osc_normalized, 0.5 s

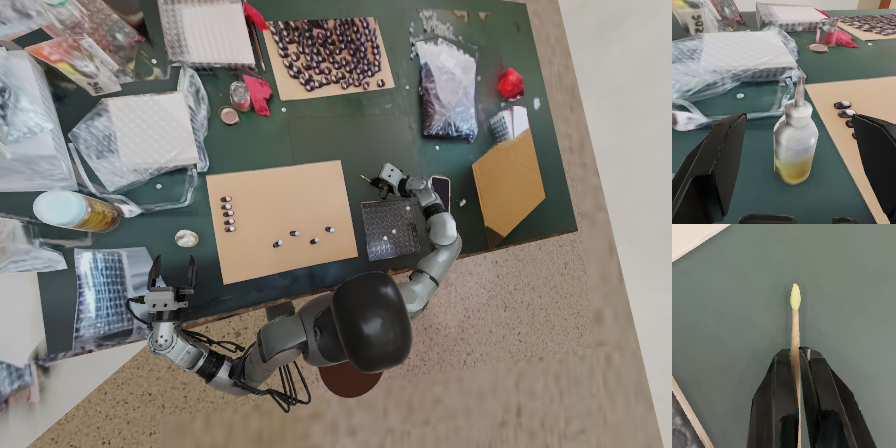R 341 -240 11, 36 49 -79, 81 -59 0, 4. L 191 341 120, 97 -20 -14, -20 -98 2, 61. Camera 176 168 847, 5 -29 -95, -17 -95 28

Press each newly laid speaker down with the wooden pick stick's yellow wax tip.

[0.001, 0.003, 0.001, 0.001, -0.002, 0.000, 1.00, 0.000, 0.000, 0.000, 0.000, 0.000, 0.000, -0.51]
